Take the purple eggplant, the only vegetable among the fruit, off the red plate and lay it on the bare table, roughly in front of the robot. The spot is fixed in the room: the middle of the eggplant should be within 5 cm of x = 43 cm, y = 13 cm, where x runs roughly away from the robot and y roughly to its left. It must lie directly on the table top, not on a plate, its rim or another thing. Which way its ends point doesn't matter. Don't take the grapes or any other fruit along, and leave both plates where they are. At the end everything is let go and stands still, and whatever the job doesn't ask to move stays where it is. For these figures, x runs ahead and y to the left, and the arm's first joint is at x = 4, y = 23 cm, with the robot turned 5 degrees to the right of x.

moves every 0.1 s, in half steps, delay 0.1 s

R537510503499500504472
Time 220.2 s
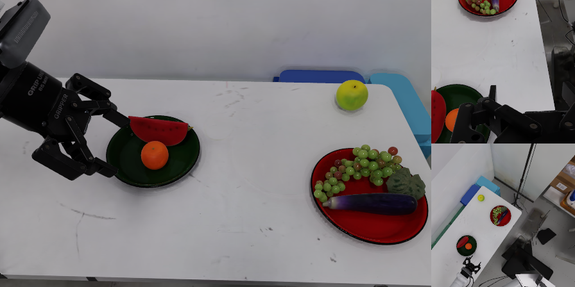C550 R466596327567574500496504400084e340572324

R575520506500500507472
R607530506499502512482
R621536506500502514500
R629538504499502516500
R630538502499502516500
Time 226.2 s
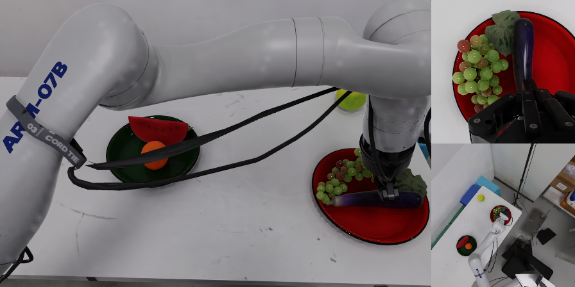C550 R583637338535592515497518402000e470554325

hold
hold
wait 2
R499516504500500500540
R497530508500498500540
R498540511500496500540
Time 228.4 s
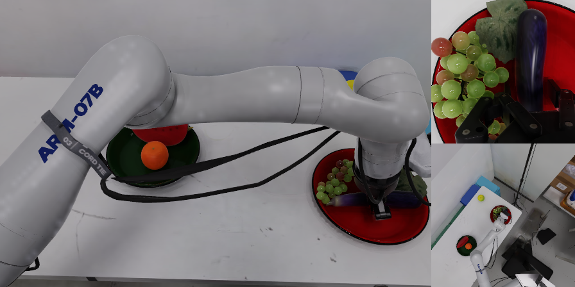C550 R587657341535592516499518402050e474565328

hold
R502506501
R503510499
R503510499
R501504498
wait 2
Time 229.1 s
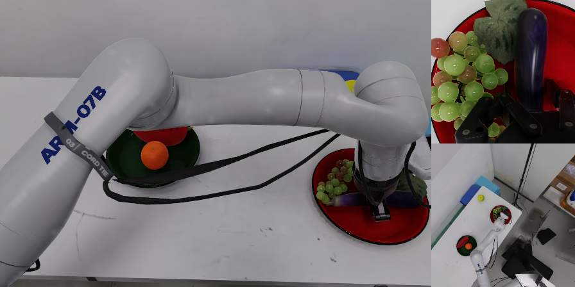C550 R588659341535592516499518402050e474565328

hold
R500500500498500499460
R500500500498500499460
R499500502500498500463
R500502500500500500469
R500502500500500500469
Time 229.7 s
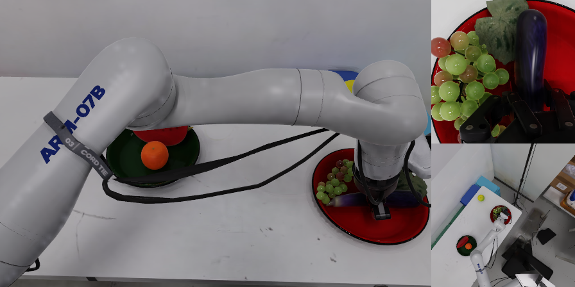C550 R588658341535592516500517402032e474565328

R500502500500500500469
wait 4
R500478500
R500454500
R503432499
R503426499
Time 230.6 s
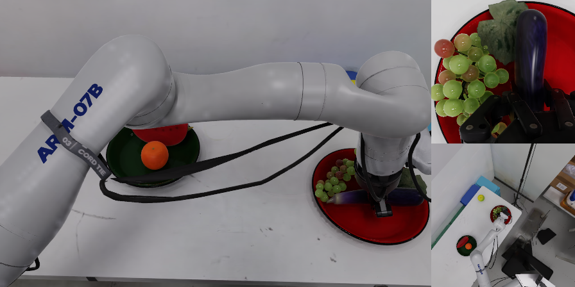C550 R587654341535593516499517401032e474563327

R498428499
R494428498
R488440497
R482450498
R488470499
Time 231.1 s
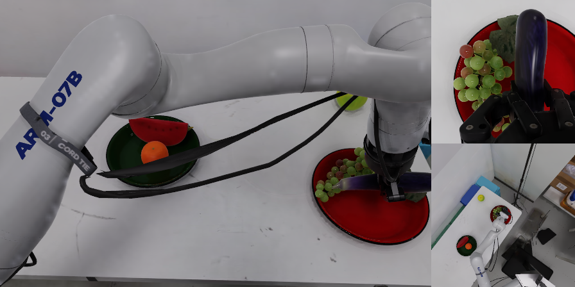C550 R585639340535592516499517402032e473556324

R497484501
R500494500
R500494500
R502494501
R502494501
R502496501
hold
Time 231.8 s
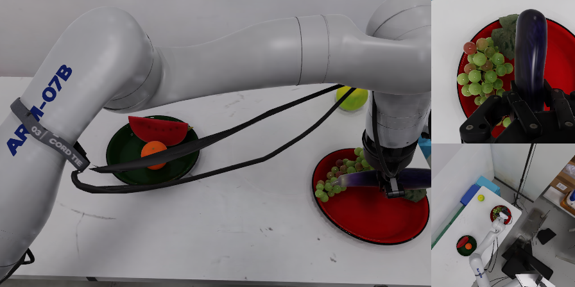C550 R584636340535592516499517402032e470554325

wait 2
R465496491
R433496482
R405490485
R431492495
R422492494
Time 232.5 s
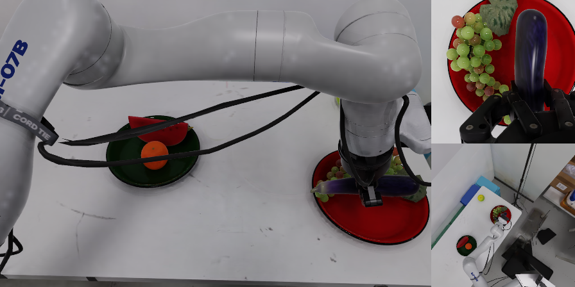C550 R571636336535592516499517401032e458549330

R398496480
R376494478
R377492483
R378494482
R377500479
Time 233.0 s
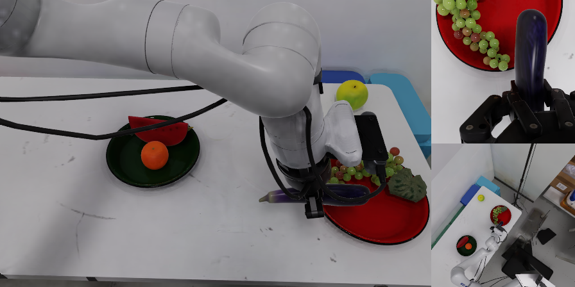C550 R544635330535592516499517402032e435542335

R378504477
R380512475
R381518477500498500490
R392536479
R404550482
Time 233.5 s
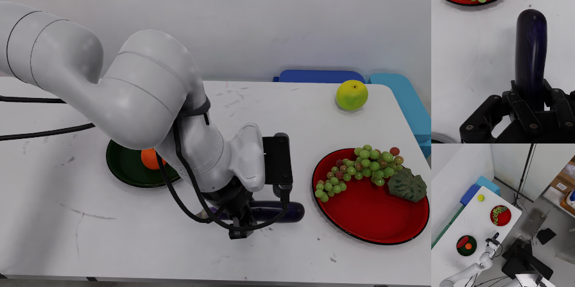C550 R514639322535592516500517402032e410541338

R437562490
R466564497
R486556496
R492546497
R498534499
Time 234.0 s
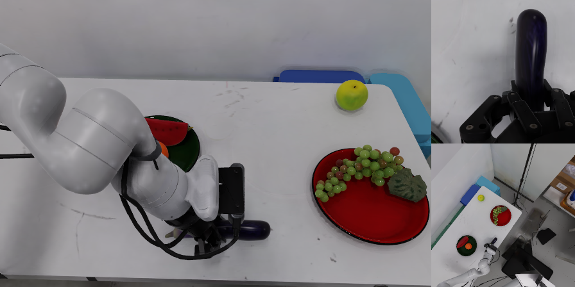C550 R503653320535592517500518402032e401545340

R497530498
R499522497
R498518499
R498510499
R498506499
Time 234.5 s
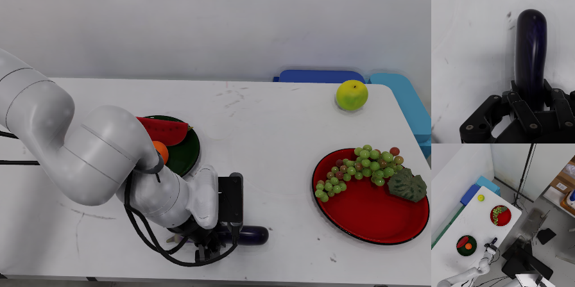C550 R503658320535592516500518402032e403548342

hold
hold
R500502500499500502525
R500502500499500502525
R500502500500500500521
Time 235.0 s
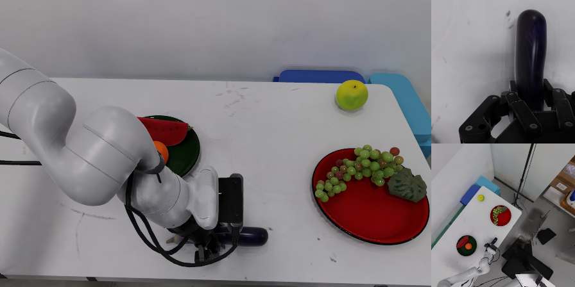C550 R503659320534593516500517401043e403548342

R498502499500500500505
hold
hold
hold
R494464498
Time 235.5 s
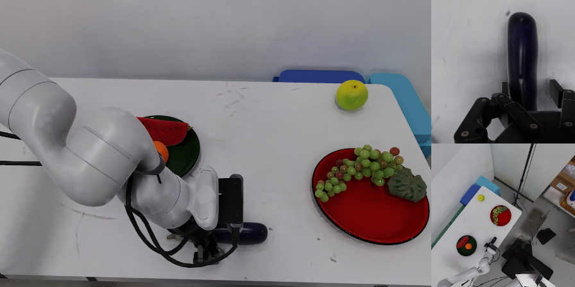C550 R503659320534593516500517401056e402548342

R487430494
R488400497
R485390497
R489408498
R492428497
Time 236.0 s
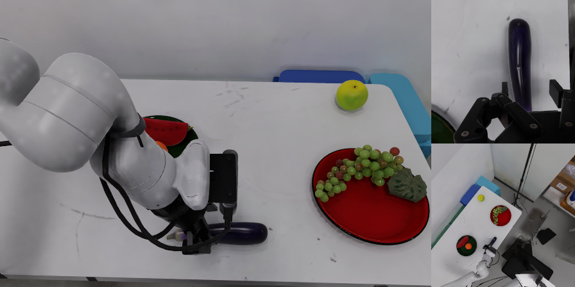C550 R499640318534593515499517401056e395541337

R496464499
R501486503
hold
hold
hold
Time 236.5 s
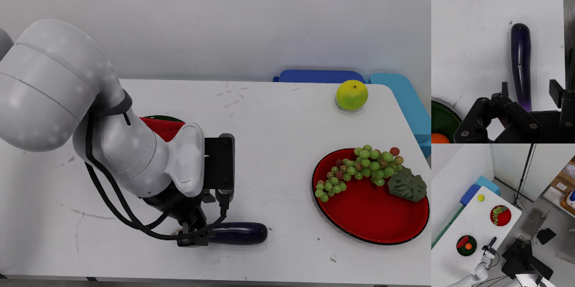C550 R498634318534593516500517401056e392538334

hold
hold
hold
hold
hold
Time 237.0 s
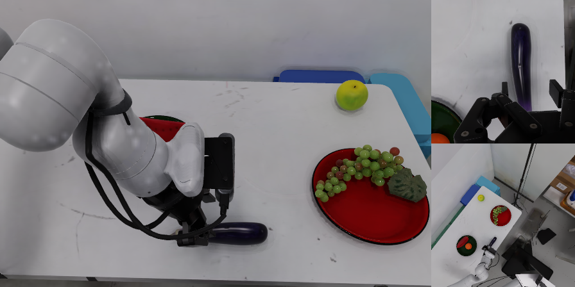C550 R498634318534593516500517401056e392538334

hold
hold
hold
hold
hold
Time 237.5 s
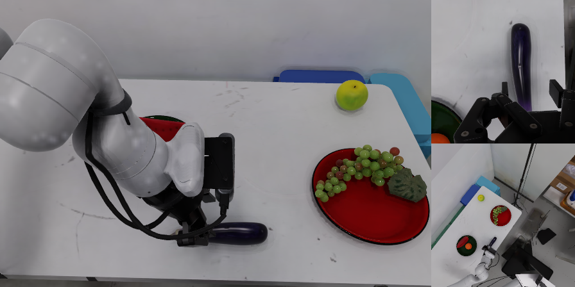C550 R498633318534593516500517401056e392538334

done
